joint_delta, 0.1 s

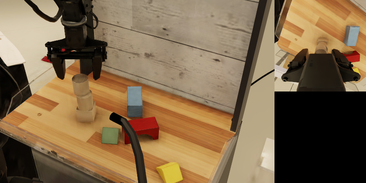R joints 18 3 26 1 60 -13, 269 95 102, 0 1 -100, 50 -86 -1, 50. Camera -124 -241 456, 69 38 -62, 49 -87 0

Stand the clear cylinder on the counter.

R503503499498504506501
